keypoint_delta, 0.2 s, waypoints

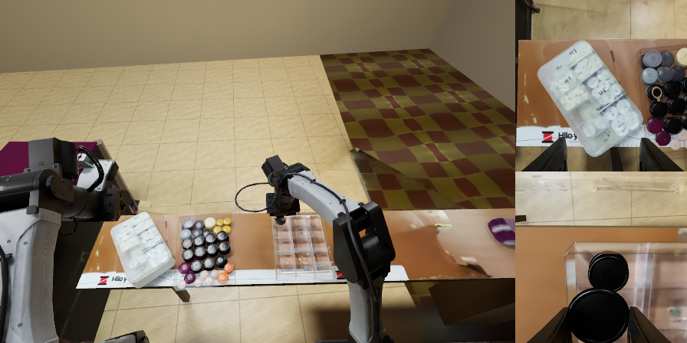R 85 737 451, -1 98 17, 100 1 5, 36. L -337 511 322, -2 89 46, 100 1 3, 43. Camera 815, 1 76 65, 100 -1 0

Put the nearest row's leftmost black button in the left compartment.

R505499503508501503499500501 L500500500495499500504500500
